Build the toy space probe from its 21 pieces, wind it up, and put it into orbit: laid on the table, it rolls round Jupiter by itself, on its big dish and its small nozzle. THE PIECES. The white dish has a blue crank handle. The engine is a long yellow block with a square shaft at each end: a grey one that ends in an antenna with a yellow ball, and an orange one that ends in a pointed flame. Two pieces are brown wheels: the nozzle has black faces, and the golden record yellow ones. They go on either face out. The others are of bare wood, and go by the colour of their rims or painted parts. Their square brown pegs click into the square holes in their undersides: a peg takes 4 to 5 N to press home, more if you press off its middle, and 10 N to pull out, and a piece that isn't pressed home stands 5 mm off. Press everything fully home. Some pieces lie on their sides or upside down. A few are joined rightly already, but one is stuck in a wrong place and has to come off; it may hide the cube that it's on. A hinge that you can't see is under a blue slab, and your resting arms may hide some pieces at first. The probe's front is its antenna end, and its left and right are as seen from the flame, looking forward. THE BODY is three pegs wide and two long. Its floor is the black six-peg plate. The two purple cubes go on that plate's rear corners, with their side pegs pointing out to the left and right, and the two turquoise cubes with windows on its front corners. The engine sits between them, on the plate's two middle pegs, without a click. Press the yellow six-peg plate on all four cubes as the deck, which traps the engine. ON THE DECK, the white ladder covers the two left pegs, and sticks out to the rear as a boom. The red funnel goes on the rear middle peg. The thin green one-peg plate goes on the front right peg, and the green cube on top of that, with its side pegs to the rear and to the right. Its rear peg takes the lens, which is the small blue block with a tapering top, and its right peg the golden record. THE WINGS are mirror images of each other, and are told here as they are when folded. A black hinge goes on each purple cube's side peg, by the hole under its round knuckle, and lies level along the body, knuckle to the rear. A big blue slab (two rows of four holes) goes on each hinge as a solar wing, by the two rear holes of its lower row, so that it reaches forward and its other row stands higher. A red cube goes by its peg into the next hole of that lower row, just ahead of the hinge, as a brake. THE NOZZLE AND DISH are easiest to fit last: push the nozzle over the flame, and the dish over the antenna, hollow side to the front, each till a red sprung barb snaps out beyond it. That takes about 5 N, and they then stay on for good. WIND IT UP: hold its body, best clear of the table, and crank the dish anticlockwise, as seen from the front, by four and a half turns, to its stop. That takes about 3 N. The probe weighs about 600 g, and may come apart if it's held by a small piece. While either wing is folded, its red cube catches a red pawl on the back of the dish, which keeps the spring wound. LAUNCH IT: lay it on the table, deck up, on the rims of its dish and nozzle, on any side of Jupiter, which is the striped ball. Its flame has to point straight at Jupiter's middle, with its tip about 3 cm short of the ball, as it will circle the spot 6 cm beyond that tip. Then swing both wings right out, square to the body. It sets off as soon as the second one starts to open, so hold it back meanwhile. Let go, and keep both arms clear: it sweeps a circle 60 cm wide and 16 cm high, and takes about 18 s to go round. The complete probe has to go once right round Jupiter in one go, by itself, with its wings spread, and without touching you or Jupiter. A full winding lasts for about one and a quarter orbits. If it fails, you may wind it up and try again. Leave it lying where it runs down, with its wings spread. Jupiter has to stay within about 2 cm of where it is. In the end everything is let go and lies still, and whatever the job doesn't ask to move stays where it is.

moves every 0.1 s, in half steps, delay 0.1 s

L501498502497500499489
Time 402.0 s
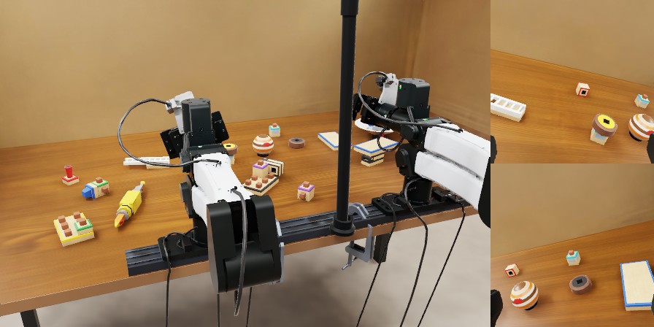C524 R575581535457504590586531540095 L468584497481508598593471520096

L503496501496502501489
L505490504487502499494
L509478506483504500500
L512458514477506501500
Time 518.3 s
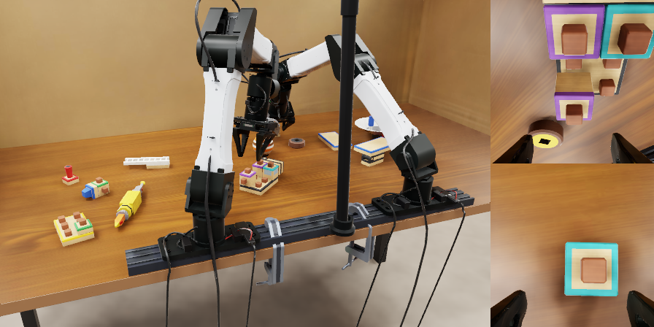C524 R524622601493587548599499516065 L502608506486596478585500447051

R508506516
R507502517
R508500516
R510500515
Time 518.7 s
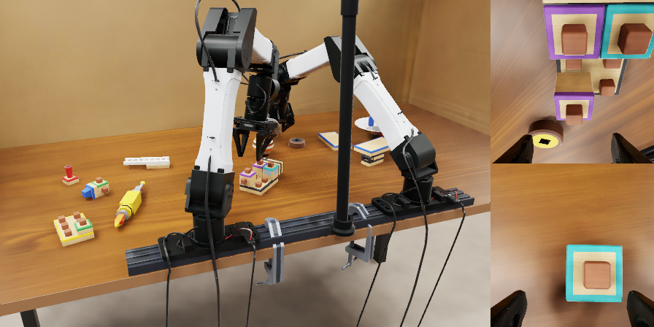C524 R524623601493587548599499516065 L502608506486596478585500447051

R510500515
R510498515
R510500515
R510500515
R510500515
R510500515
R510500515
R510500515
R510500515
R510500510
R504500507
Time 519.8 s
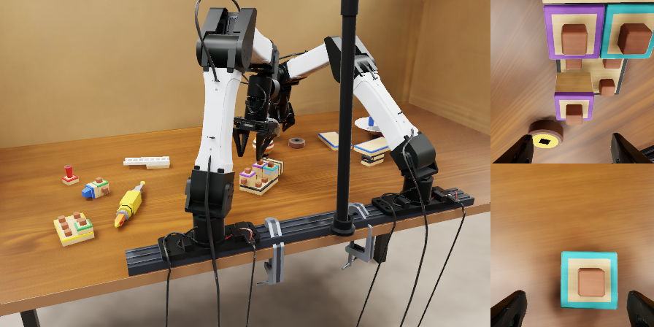C524 R525623603493587549599499515065 L502608506486596478585500447051

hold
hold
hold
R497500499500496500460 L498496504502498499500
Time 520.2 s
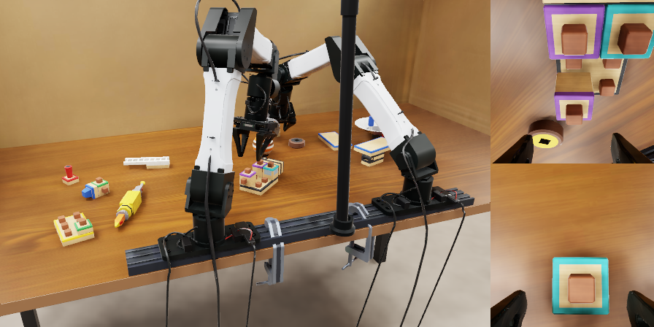C524 R525623603494587549599499514065 L502608506486596478585500447051

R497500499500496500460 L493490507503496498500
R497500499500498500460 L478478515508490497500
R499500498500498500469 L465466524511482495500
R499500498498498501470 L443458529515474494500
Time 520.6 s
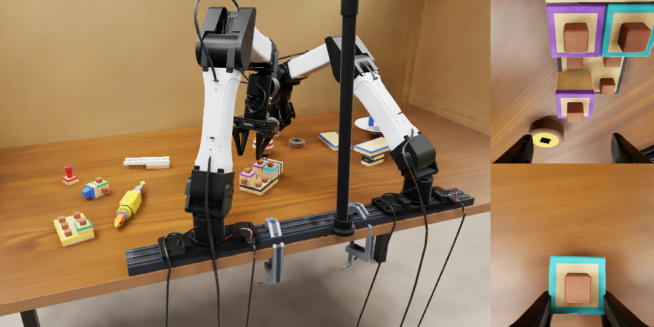C524 R525623603494587549599499515031 L501606506487597479585500448051

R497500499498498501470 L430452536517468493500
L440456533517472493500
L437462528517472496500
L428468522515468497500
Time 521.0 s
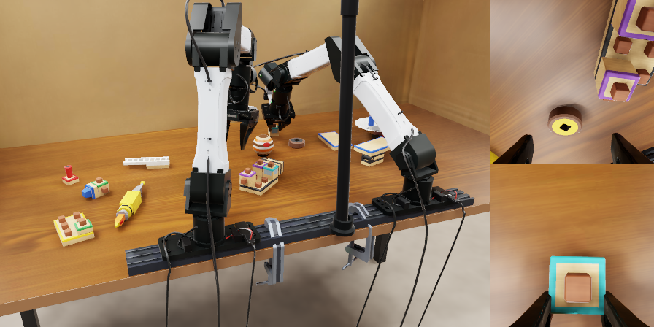C524 R525623604493587550599499515031 L491601509491598483592502461051

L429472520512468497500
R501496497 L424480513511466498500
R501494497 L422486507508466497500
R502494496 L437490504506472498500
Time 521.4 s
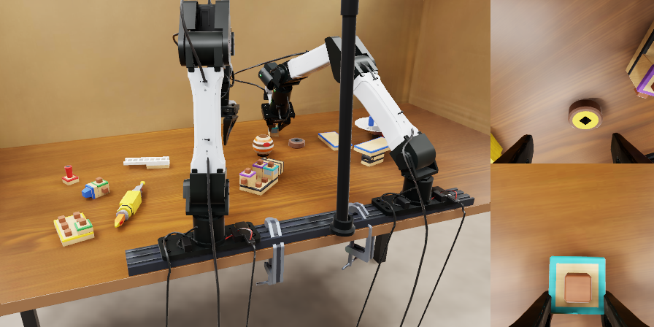C524 R525622604493587549599499516031 L479598510494599485597503477051

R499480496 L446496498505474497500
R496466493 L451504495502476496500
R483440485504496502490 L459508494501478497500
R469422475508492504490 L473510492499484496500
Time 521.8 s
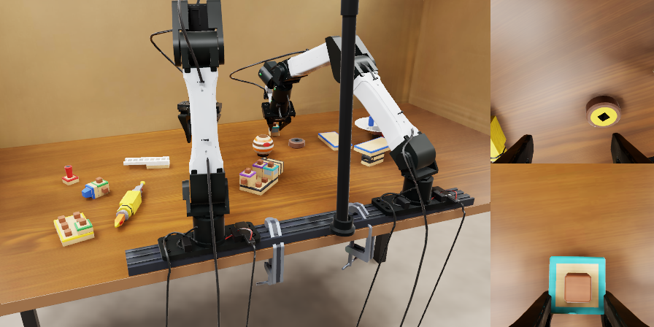C524 R525621603494588548599498516031 L470598508496599485599503490051

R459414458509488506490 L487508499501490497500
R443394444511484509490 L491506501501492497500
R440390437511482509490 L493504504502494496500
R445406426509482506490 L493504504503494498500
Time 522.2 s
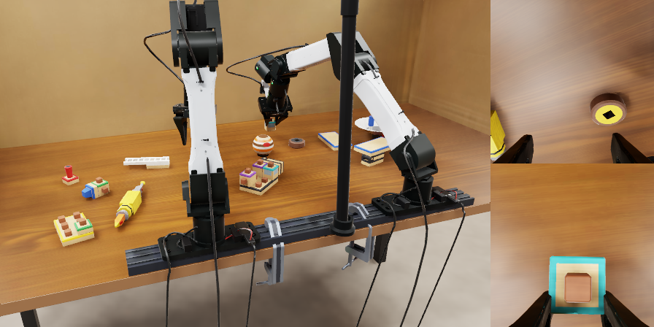C524 R520614599490586549598499520031 L468599507497599484600502493051

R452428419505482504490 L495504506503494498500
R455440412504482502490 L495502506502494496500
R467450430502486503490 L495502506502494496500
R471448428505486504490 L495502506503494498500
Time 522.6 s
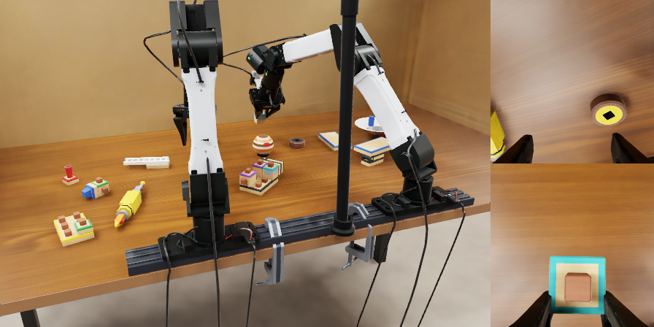C524 R513607591485585550596501528031 L468599507497599484600502493051

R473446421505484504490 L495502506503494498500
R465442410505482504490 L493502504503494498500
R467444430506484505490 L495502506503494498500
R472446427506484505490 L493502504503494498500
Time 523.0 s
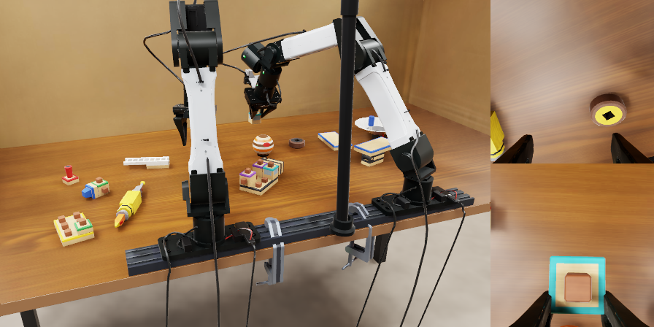C524 R509603580482586548594500535031 L468599507497599484600502493051

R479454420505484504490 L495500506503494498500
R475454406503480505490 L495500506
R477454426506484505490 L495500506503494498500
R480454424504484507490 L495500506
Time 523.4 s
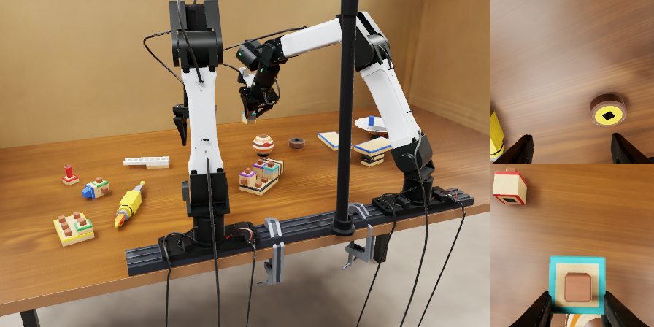C524 R504599568477585547590501543031 L468599507497599484600502493051

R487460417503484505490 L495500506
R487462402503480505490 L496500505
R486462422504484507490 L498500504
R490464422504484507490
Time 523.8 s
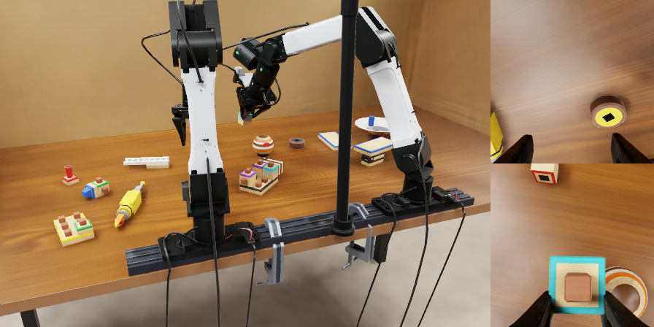C524 R501597557472585545586501551031 L468599507498599485600501495051

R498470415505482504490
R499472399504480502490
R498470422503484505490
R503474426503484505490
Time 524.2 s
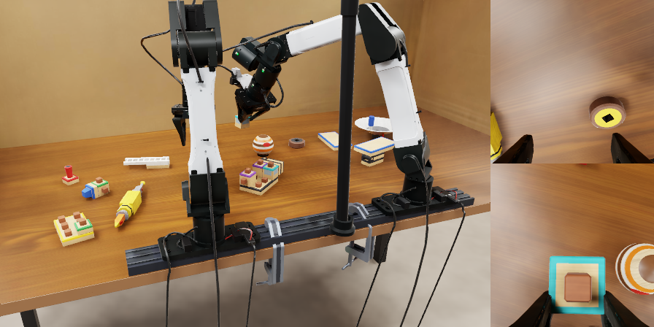C524 R499595545468585542581501558031 L468599507498599485600501496051

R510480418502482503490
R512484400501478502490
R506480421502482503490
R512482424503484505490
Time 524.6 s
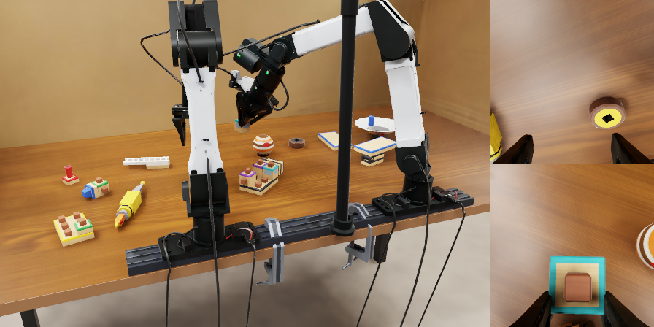C524 R500594534465585539576501565031 L468599507498599485600501496051

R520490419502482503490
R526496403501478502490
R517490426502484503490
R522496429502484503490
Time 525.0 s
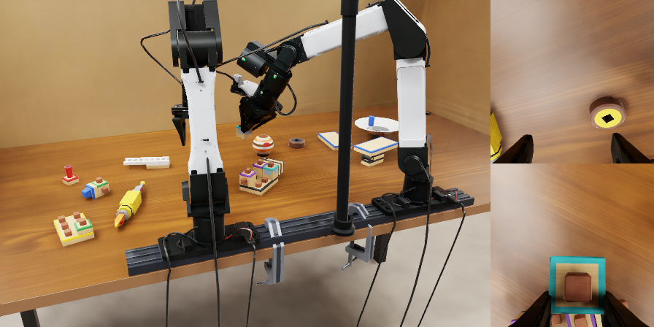C524 R502595522462585536569501572031 L467599507498599485600501496051

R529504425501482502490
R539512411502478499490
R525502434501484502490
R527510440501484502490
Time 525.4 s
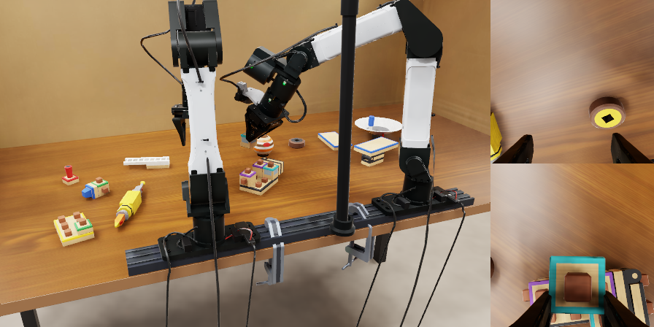C524 R505597512460586532563500578031 L467599507498599485600501496051

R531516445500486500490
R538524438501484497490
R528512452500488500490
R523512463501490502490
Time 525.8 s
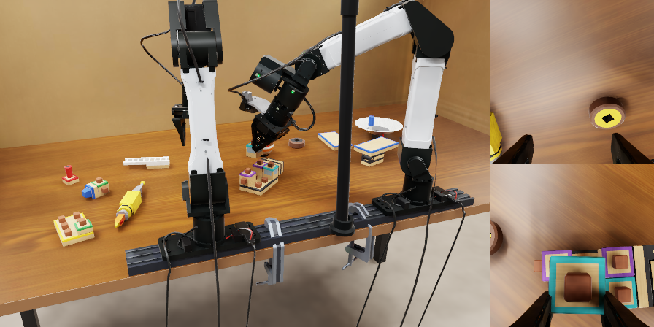C524 R509601504460587529557499582031 L467599507498599485600501496051

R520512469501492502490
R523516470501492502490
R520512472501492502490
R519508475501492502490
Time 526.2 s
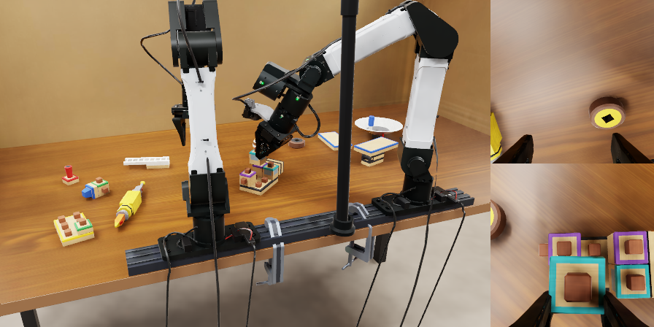C524 R511604501460587528555499584031 L467599507498599485600501496051

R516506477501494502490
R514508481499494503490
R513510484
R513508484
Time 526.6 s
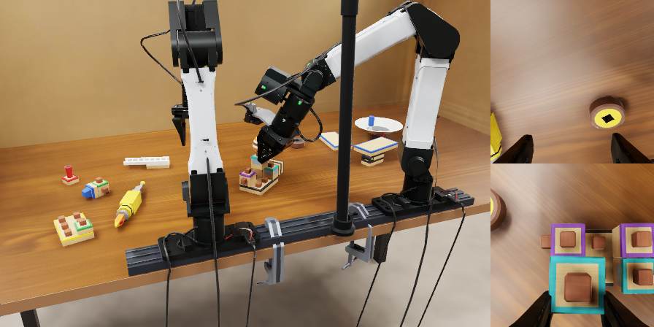C524 R512606500460587527554498584031 L467599507498599485600501496051

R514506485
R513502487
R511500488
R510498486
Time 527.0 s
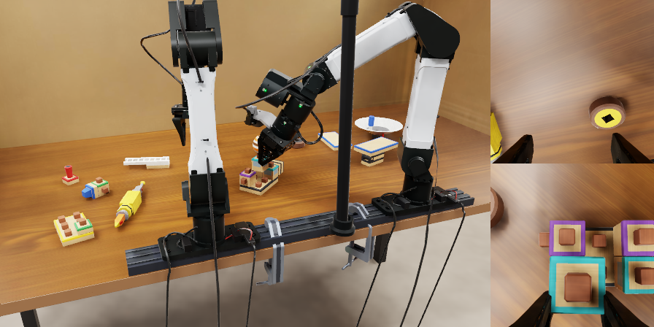C524 R512607500459587527553498585031 L467599507498599485600501496051

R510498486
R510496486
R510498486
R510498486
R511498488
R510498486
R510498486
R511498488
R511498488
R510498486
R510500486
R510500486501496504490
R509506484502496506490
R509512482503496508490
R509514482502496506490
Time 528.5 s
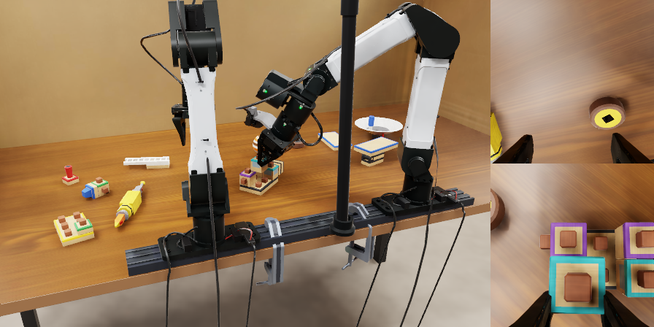C524 R511608500458586527553499585031 L467599507498599485600501496051

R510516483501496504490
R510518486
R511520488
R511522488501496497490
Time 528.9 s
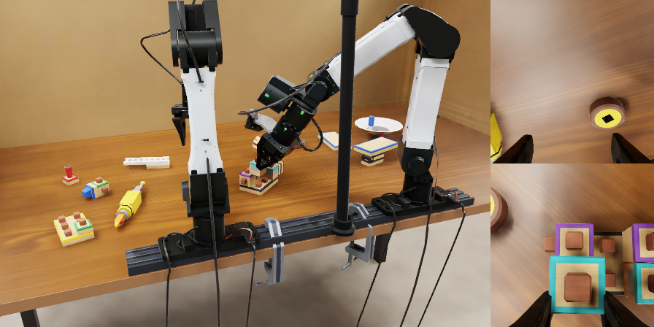C524 R511610499455585528553501585031 L467599507498599485600501496051

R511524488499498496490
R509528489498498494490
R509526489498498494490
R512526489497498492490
